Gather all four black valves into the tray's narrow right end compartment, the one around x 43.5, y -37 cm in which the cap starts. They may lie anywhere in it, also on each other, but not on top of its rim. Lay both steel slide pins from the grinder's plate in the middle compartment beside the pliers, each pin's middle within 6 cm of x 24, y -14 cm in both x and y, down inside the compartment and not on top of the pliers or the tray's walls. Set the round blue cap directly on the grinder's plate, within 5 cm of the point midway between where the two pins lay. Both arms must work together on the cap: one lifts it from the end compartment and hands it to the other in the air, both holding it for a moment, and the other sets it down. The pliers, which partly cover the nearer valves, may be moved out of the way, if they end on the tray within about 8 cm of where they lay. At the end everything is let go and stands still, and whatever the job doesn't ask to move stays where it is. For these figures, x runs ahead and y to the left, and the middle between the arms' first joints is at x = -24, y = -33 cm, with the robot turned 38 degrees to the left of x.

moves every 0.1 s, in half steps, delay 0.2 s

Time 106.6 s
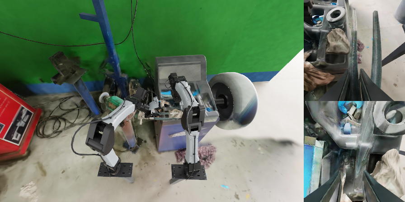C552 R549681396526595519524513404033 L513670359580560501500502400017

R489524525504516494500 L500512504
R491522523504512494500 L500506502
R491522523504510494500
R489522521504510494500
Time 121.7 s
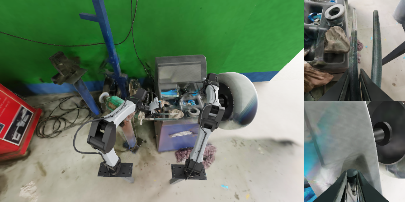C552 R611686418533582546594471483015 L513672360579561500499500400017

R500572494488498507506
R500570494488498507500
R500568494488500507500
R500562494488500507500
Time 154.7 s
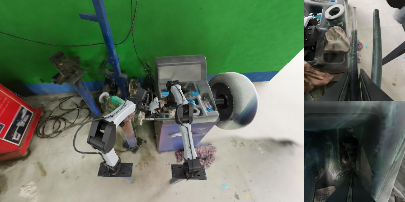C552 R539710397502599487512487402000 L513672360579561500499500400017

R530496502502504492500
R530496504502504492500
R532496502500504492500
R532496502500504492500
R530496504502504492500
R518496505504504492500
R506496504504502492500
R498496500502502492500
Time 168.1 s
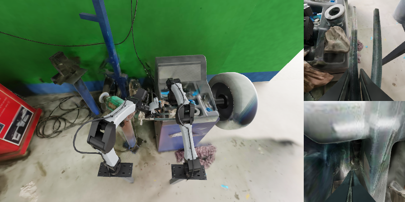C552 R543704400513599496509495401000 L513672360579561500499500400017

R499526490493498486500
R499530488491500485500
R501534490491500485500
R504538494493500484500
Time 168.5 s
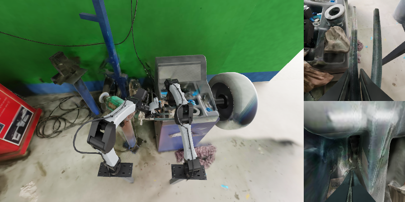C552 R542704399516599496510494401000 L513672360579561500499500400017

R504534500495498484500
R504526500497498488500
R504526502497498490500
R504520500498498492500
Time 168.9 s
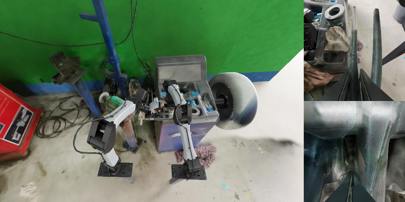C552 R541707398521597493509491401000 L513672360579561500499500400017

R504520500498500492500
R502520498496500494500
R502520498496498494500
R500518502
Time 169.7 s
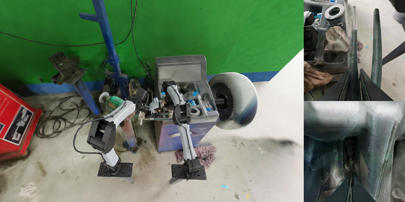C552 R542709398525597492509489401000 L513672360579561500499500400017

R498504500
R498504500
R500504500
R500506498
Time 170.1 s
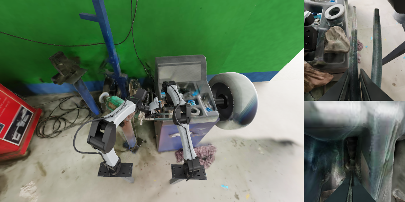C552 R542709398525597492510490401000 L513672360579561500499500400017

R500506498
R500504498
R500504496
R500504498
R502508498496502506500
R504510496495502514500
R506508498495502514500
R508508494493500512500
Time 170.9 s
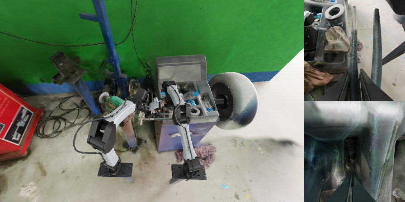C552 R542709398525597492510490401000 L513672360579561500499500400017

R514506497495500510500
R518506499496502508500
R522504499496502506500
R526504498
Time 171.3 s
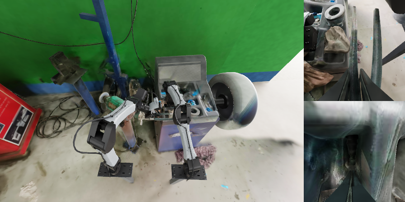C552 R541709398521597491511489401000 L513672360579561500499500400017

R530502498
R532502500
R532502500
R532502498498506500500
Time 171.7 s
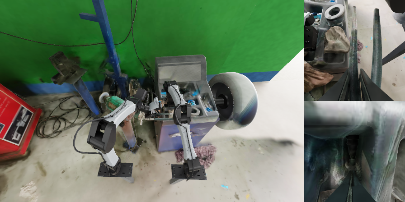C552 R541709398519598491512488401000 L513672360579561500499500400017

R532502498498506498500
R532502498498506498500
R532502498498506498500
R532502498498506498500
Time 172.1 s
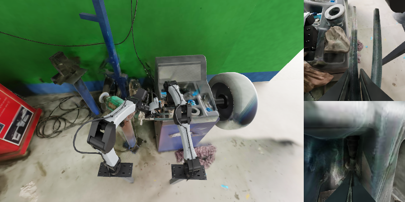C552 R542709398519598491513488402000 L513672360579561500499500400017

R530502498498506498500
R526502498500506498500
R522500499500506496500
R518500497500504496500
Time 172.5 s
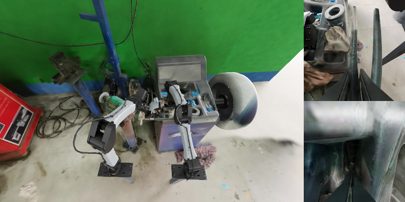C552 R543710398518598490513488402000 L513672360579561500499500400017

R518500497500504496500
R518500497498504496500
R518500497498504496500
R518500501500504496500
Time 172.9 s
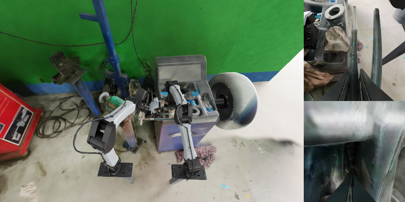C552 R543710398517598490513488402000 L513672360579561500499500400017

R518500501500504496500
R516500501
R516500501500504496500
R516500501
R516500501
R516500501
R514500501
R514500503
R514500503
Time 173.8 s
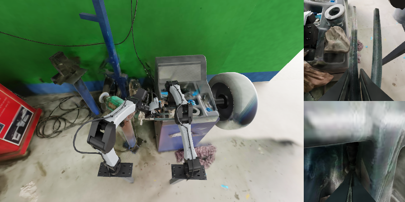C552 R543710398517598490512488401000 L513672360579561500499500400017

R514500503
R514500503
R514500503
R514500503
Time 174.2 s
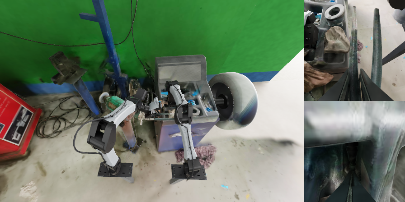C552 R543710398517598490512488402000 L513672360579561500499500400017

R514496503502502496500
R514494505502502496500
R514490507504502496500
R513488511508502496500
R513488515510502495500
R515486515510502495500
R515486519512502495500
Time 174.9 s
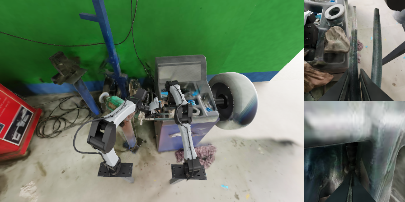C552 R543710398516598489512487402000 L513672360579561500499500400017

R513484521514502495500
R513484523514502495500
R516482527516502495500
R516482525516502495500
R516482525514502495500
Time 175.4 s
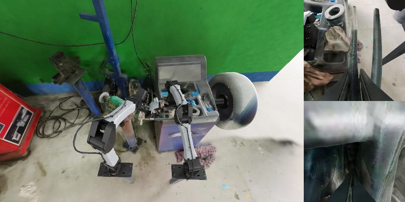C552 R543710398516598490512488401000 L513672360579561500499500400017

R515482523514502495500
R514482525514502495500
R516482525514502495500
R516482525514502495500
R516482525514502495500
R514484525514502495500
R514484525514500495500
R516482525514500495500
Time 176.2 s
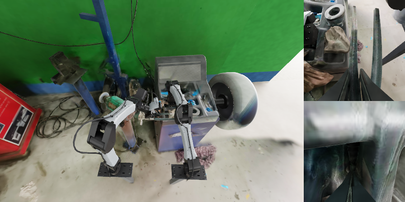C552 R543710398516598490511488401000 L513672360579561500499500400017

R516482525514500495500
R516482525514500495500
R516482525514500495500
R515482517510500497500
R515480511508502502500
R513480509506502502500
R513478509508500502500
R513476511508500500500
R513474511510500497500
R513472515510500497500
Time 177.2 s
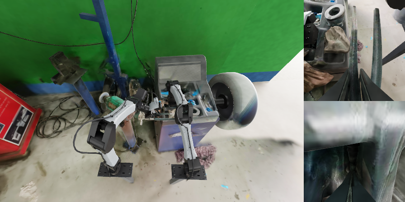C552 R543710398514598490510488401000 L513672360579561500499500400017

R513472513510500497500
R513472517512500497500
R513472517512498497500
R513472515510498497500
R513472513510498497500
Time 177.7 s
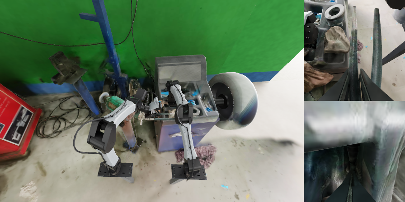C552 R543710398513599490510489401000 L513672360579561500499500400017

R513472515512498497500
R513474513510498497500
R513474513510500497500
R513474513510500495500
R513474513510498495500
R513474513510498495500
R513474513510498495500
R513474513510500495500
R513474513510500497500
R513474513510498495500
R513474513510498495500
R512470507508498496500
R510466503508498496500
R513466509510500495500
R513466513512500497500
R511468517514498497500
R511470521514498497500
R513472513510498495500
R512474507506498496500
R512474507506498496500
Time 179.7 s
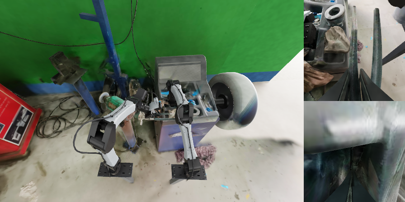C552 R543709401512599494510492401000 L513672360579561500499500400017

R510476507508498496500
R510484501504498494500
R510484497502498494500
R510482497502498494500
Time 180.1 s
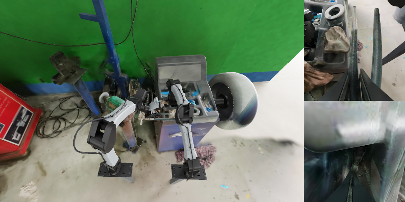C552 R544708402512599496509495401000 L513672360579561500499500400017

R510482499504498494500
R510482499504498496500
R508486500
R508490500
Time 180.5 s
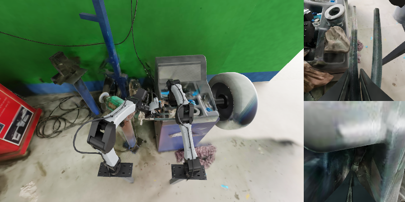C552 R544707402512599496510495401000 L513672360579561500499500400017

R508490500
R508490500
R508492502
R508492502
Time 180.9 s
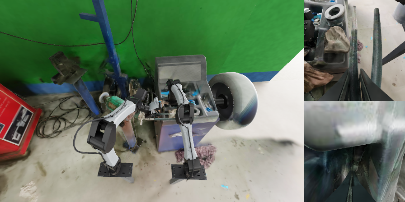C552 R544707401512599496511495401000 L513672360579561500499500400017

R508492502
R508492502
R508492500
R508490502
R508492502
R508498504
R508506506502500494500
R508510502
R508514502498500494500
R508514500498500494500
R506512502
R496510500
R486506499
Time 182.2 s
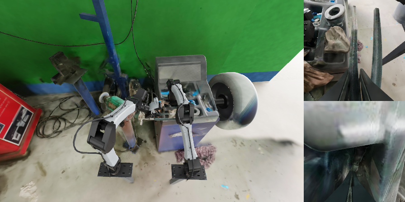C552 R544707402512599497511496401000 L513672360579561500499500400017

R484496499502500496500
R480492499
R484490495502502498514
R488482495502502500510
R494484494500502500516
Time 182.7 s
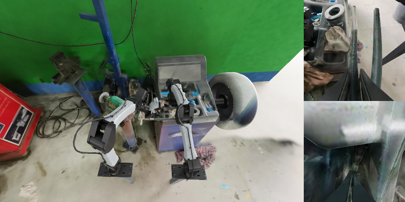C552 R544706402514599498511496401000 L513672360579561500499500400017

R500486496500502500509
R506486498500502500505
R504488504
R504488504
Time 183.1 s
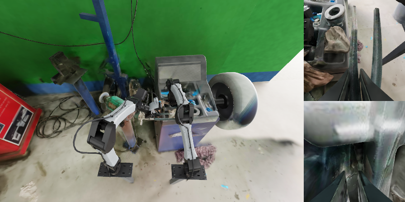C552 R544705400515599496511494401020 L513672360579561500499500400017

R502492506
R502496506
R502496506
R500498506
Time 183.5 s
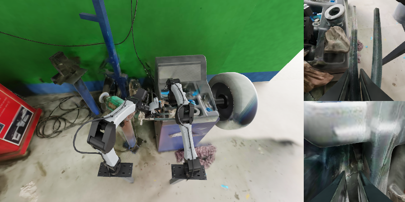C552 R544704400515599496511494401020 L513672360579561500499500400017

R500500504
hold
R498506500
R498506498
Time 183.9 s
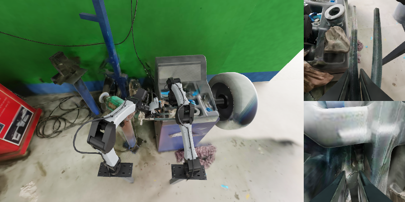C552 R544703401515599497511495401020 L513672360579561500499500400017

R498506500
R498506500
R498506500
R498506500
R502504500
R506506500
R506506500500500502492
R506506500500500502492
